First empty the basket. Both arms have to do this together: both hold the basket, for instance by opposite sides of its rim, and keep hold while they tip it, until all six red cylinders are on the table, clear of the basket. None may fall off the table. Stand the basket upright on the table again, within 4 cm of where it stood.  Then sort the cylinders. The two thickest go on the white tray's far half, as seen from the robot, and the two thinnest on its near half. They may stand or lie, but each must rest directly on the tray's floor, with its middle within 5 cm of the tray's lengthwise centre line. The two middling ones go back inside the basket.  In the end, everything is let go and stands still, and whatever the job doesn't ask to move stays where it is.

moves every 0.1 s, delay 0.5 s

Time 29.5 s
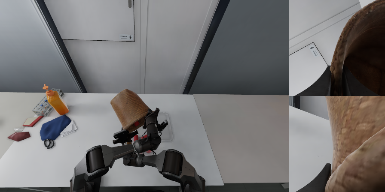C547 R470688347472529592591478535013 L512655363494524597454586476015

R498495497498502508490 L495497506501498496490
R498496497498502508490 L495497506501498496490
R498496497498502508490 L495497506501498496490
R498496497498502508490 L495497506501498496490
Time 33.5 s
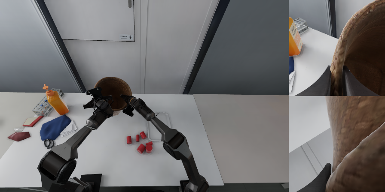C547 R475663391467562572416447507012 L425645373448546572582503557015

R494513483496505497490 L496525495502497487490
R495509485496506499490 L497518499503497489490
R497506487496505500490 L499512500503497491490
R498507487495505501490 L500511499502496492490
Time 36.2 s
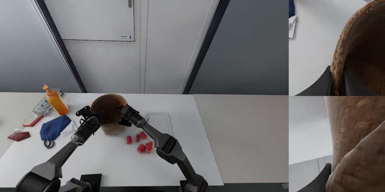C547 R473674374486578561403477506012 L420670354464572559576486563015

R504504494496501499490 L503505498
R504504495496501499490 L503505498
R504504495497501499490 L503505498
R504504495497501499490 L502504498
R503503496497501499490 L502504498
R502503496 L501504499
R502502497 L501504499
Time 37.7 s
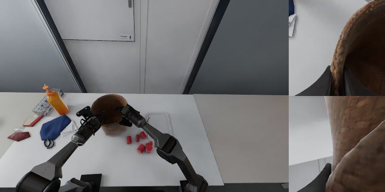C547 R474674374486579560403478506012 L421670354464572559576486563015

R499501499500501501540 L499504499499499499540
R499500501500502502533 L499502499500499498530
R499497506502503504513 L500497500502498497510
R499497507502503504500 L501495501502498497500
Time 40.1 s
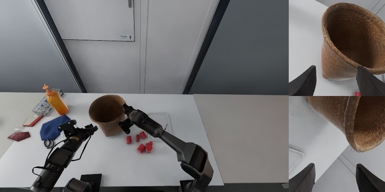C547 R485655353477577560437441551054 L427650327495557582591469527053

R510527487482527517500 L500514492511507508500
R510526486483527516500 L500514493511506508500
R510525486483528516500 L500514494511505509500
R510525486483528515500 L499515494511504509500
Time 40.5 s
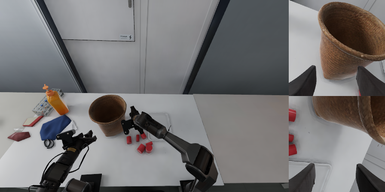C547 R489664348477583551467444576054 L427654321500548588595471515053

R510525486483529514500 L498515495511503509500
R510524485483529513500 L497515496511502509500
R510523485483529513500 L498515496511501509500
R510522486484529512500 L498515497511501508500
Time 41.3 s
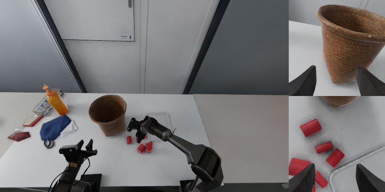C547 R499682339478592533536476590054 L425666316502528596599485502053

R500503497497507503500 L501500500503500502500
R498500499499502502500 L502498500
R498499499 L502499500
R498499499
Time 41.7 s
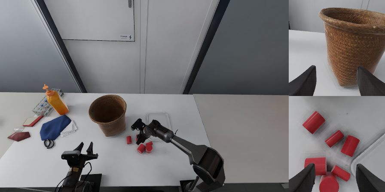C547 R503689334478594525563494577054 L424671315499519598600493502053

R498500499
hold
hold
hold
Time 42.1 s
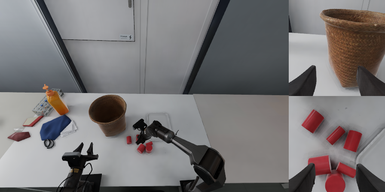C547 R503690333478595524570499572054 L424672315499517599600495502053

hold
hold
hold
hold
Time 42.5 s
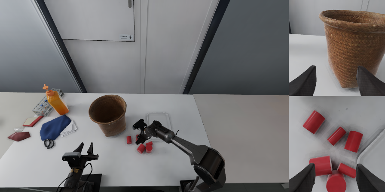C547 R503690333477594523570499572054 L424672315499516599600496502053

hold
hold
hold
hold
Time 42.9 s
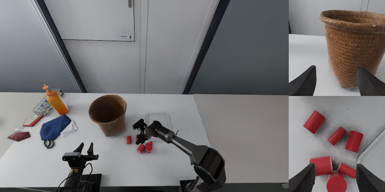C547 R503690333476594523570500572054 L424672315499516599600496502053

hold
R507510493502500503513
R514521486504500505513
R526533474507501508506
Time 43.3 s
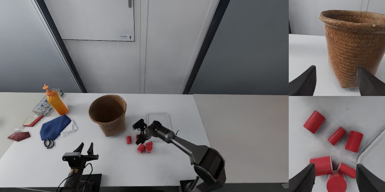C547 R503690333476594523570500572054 L424672315499516599600496502053

R534540466510501511500
R535535467511501511500
R531527472511501510500
R517512486508501507500
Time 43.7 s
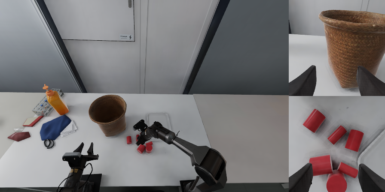C547 R504692332475594524570500572063 L424672315499516599600496502053

R505502496504500504500
R499497502
R498497502
R499498501
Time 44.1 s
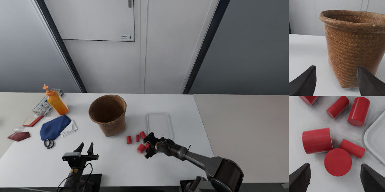C547 R517705320467589532570501571066 L424672315499516599600496502053

R499498501
R499498501
hold
hold
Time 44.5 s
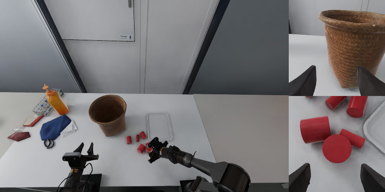C547 R520708317463586536570500571066 L424672315499516599600496502053

R494508507498500497500
R488516513495500494500
R486525516494501494500
R488531513495500495500
R491530508497499496500
R492525508
R494515505
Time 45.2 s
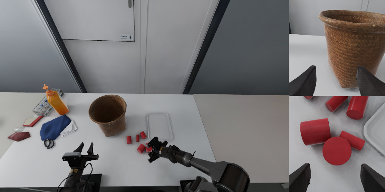C547 R519708319463586536570500571066 L424672315499516599600496502053

R496508502
R497505500
R498504500
R498504499
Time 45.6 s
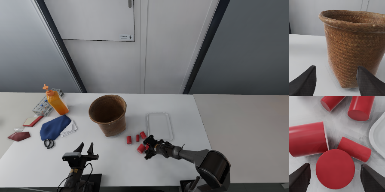C547 R515716323468589532571500571066 L424672315499516599600496502053

R499503499
R499502499
hold
hold
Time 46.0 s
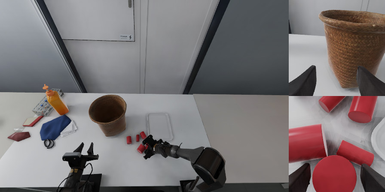C547 R514718324468589532571500571066 L424672315499516599600496502053

R500500500500500500460
R500500500500500500460
R500500500500500500460
R500500500500500500460
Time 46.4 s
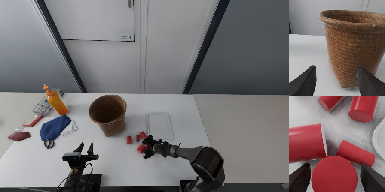C547 R514719324468589532571500571066 L424672315499516599600496502053

R500500500500500500460
R500500500500500500460
hold
hold
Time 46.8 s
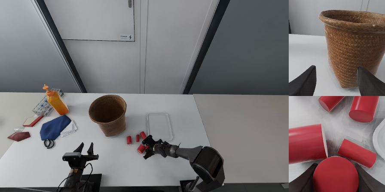C547 R514719324468589532571500571045 L424672315499516599600496502053

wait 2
R504489496
R508479492
R512471488499500500490
R515468485
R517467488497501498490
R518466492497502498490
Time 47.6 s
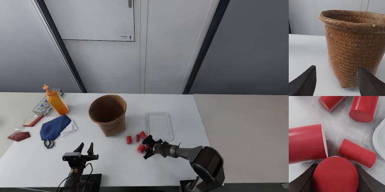C547 R514719324468589532571500571045 L424672315499516599600496502053

R518462514498506498490
R516457533500510499490
R516460554501513499490
R516466564501515500490
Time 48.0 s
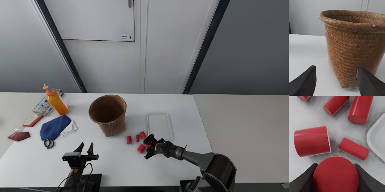C547 R516710321467589532571501571045 L424672315499516599600496502053

R520479571501516499490
R524489573501515499490
R528498573501515499490
R531503572501514499490
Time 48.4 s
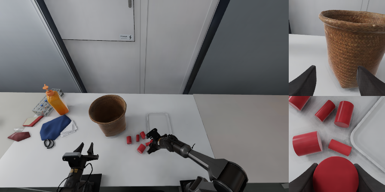C547 R520697328470590533576501565045 L424672315499516599600496502053

R534511569500514499490
R536516567500513499490
R537526561500511499490
R536533556499510499490
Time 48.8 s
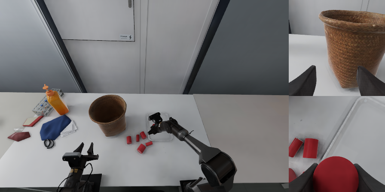C547 R524690352476588540586501551045 L424672315499516599600496502053

R526539542498507499490
R516540530498505500490
R507536518
R502532511499501501490
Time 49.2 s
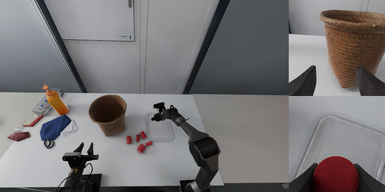C547 R534695377483588544593500537045 L424672315499516599600496502053

R501523508
R502516507
R503506506
R503501505
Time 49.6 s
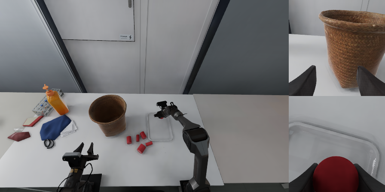C547 R542710389487590542595499530045 L424672315499516599600496502053

R504501502
R504501501
R504501501
R504501501
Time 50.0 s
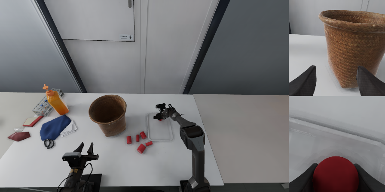C547 R541719391487590541595501530045 L424672315499516599600496502053

R504501501
R504500500
R503501500
hold
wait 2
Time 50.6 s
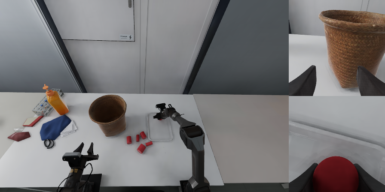C547 R541719392486590542595500530045 L424672315499516599600496502053

R500500499500500499514
R500500499500500499512
R500501499500500500509
hold
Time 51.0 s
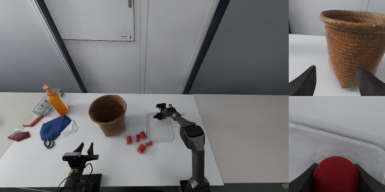C547 R542719392487590542596501529045 L424672315499516599600496502053

hold
hold
R501486496
R502473494500500499500
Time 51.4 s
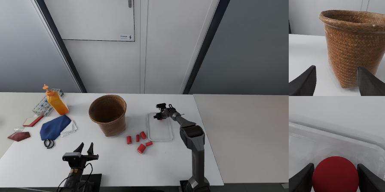C547 R542719392487590542596501529056 L424672315499516599600496502053

R494463490500502500500
R486458487500503501500
R467464476497507503500
R451471466494509504500
R442482453491513505500
R441490446488516505500
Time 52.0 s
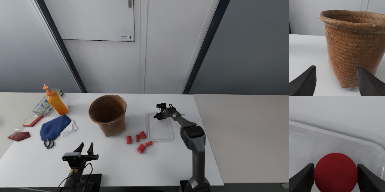C547 R542716391487590542596500529056 L424672315499516599600496502053

R445497439487519503500
R450502435487521501500
R457504431488524498500
R462504429489525497500
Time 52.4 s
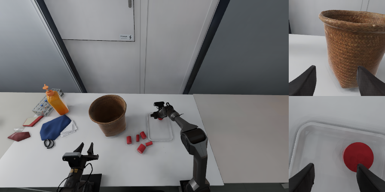C547 R532706384488591539598504520056 L424672315499516599600496502053

R469503427492527495500
R475502426495528494500
R482500429499529493500
R488498431501529492500
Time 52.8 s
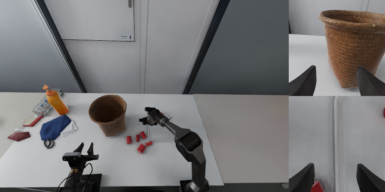C547 R513706364492595529600509498056 L424672315499516599600496502053

R494497443503525492500
R499495454505521493500
R503495474504512495500
R506495488503506496500
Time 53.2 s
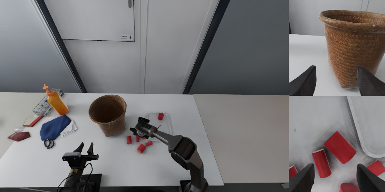C547 R501708341504597522595503469056 L424672315499516599600496502053

R507495497501502497500
R506495498
R506495498
R506495498
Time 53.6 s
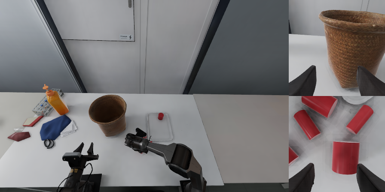C547 R496708322516596523584499445056 L424672315499516599600496502053

R504496498
R503497499
hold
hold
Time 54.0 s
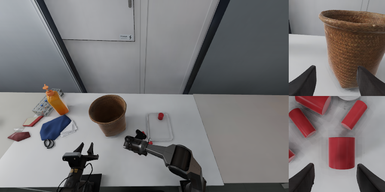C547 R497708321518596523582499442056 L424672315499516599600496502053

hold
hold
R503514501500499500511
R506528502500498500511
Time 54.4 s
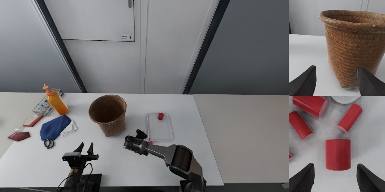C547 R498707321520595523581497442056 L424672315499516599600496502053

R506535505501498501506
R503537508
R502533510
R502528510
R501518507
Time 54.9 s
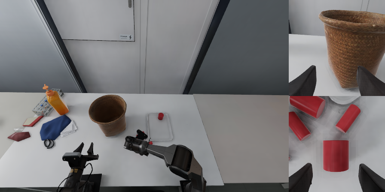C547 R499709320521595523582496443064 L424672315499516599600496502053

R500511505
R499507503
R499506503
R499506502
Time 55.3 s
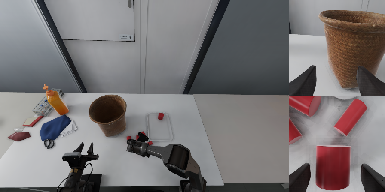C547 R501718321520595525583497444067 L424672315499516599600496502053

R499505502
R500503501
hold
hold
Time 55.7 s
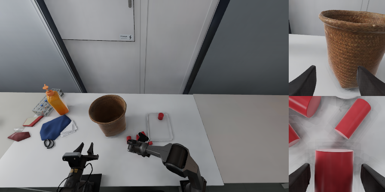C547 R501721322519595525583498444067 L424672315499516599600496502053

hold
R500500500499500500460
R500500500499500500460
R500500500500500500460
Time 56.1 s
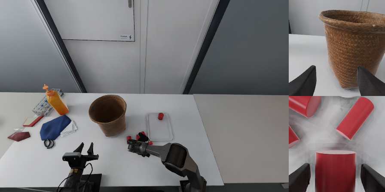C547 R501722323519595525583498444067 L424672315499516599600496502053

R499500499500500500460
R499500499500500500460
R500500500500500500460
R500500500
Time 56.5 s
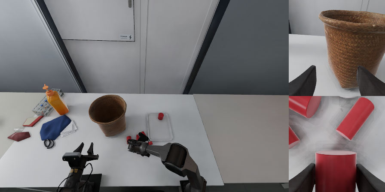C547 R501722323519595525583498444049 L424672315499516599600496502053

hold
hold
hold
R498486498
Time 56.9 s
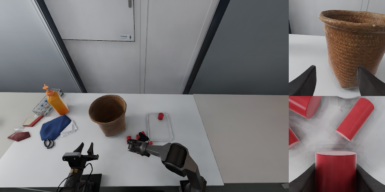C547 R501722323519595525583498444045 L424672315499516599600496502053

R497472496
R496457496499499501490
R495446496498499503490
R497446509498496504490
R500451521498493504490
R510460542499490504490
R518465556500488503490
R526473564501487502490
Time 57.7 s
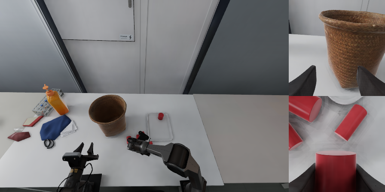C547 R501715323520595524582497443045 L424672315499516599600496502053

R531479566502486501490
R535489565502487500490
R537497564503487499490
R539505562503487499490
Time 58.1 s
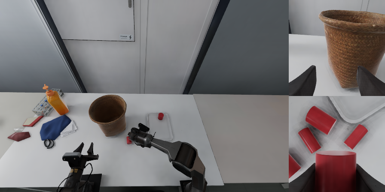C547 R502702332514596523587499450045 L424672315499516599600496502053

R540509560504488499490
R537516553504489499490
R534521547503491499490
R520528534502493500490
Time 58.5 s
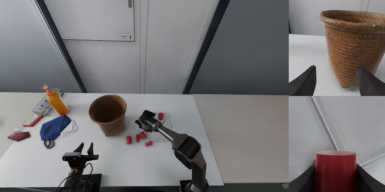C547 R513697353511596525592499462045 L424672315499516599600496502053

R509533524501495502490
R500531515501497503490
R496528509501498503490
R497522506
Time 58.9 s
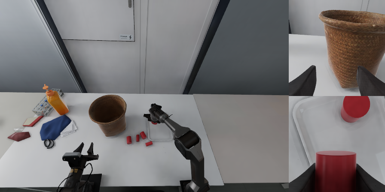C547 R528703371511596527596496473045 L424672315499516599600496502053

R498517505
R498508505
R498501504
R499499503
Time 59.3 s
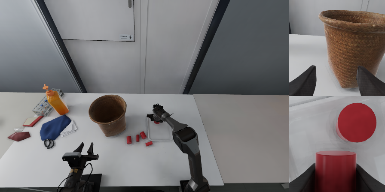C547 R533716378510596526597496477045 L424672315499516599600496502053

R499499503
R499499503
R499499503
R499499502
